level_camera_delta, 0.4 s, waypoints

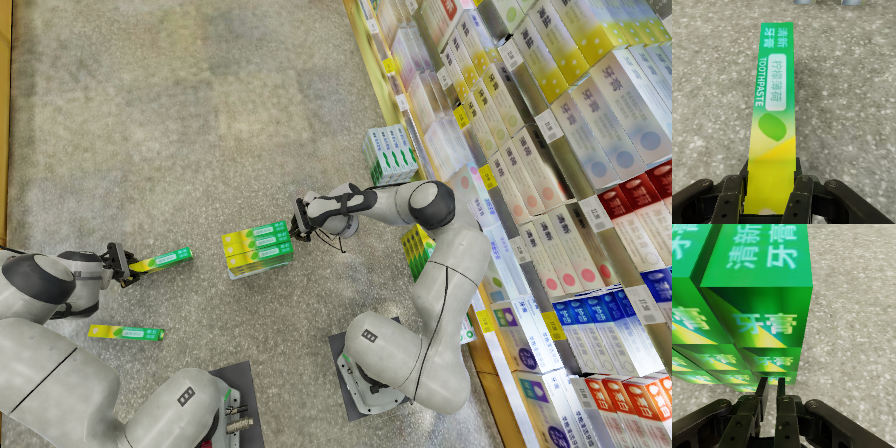R -16 1239 386, -61 77 -20, -31 0 95, 12. L -544 1260 241, 42 89 20, 39 2 -92, 38. Camera 1317, 12 94 33, 99 -13 0

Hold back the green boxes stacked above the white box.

R499500503500503499499 L559481504495508505462
